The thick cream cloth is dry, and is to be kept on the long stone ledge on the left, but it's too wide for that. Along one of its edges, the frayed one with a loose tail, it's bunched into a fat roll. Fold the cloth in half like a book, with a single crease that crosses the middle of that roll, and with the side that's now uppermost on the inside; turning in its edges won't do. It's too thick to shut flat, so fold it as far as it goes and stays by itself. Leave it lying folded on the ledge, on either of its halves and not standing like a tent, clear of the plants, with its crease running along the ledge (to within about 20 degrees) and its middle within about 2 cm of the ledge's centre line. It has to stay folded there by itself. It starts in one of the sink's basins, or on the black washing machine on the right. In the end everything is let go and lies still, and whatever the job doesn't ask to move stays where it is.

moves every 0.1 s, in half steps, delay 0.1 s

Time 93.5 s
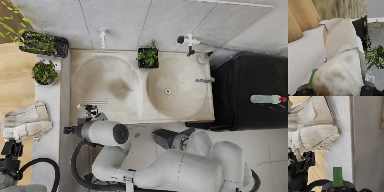C578 R438705238429570501570571499000e588630202 L375725231497528596509405529051e441658089

R464496495500492502500 L518544503
R468496495500492502500 L518544501504502501490
R470496496500492502500 L520546501
R473494494500492502500 L520548501502502500490
R475494494500492502500 L520548501e480542485
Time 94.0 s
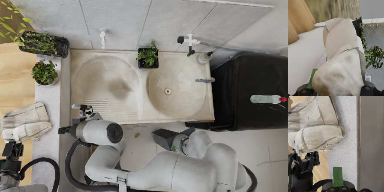C578 R434705237429570500570571500000e583632200 L375726230496523597510403523051e439665085

R479494493500494502500 L522546503
R485494494500494502500 L521546505
R489494492 L523544505
R493494493 L523544505494502501490
R495494493 L523544505494502501490
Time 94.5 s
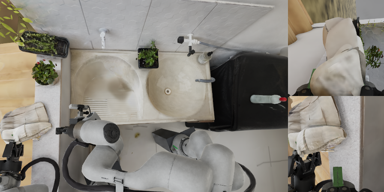C578 R431705237429571500571571501000e581633200 L374726230496520598510403520051e438668083

R495492493 L523542505494504501490
R495494495 L525536506494504499490
R496496497 L525532506494504499490
L525532506494504499490
L525532506494504499490
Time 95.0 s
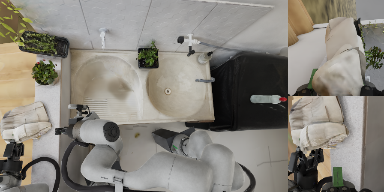C578 R431704236428570498570572502000e581633200 L374728230496520598510403520051e437670083

L525532506494504499490
L525530506494504499490
L525530506494504501490
L525530506494504501490
L525530506494504499490
L525530506494504499490
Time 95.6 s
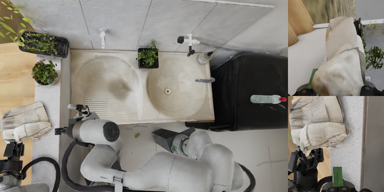C578 R431705236429570498570572502000e580633200 L374728230495520598510403520051e437670082

L525530506494504499490
L525528506494504499490
L525528506494504499490
L525528506494504499490
L525510495497508492490
L522494487502512484490
L526488473503518476490
L526488461502522470490
L525502455498524469490
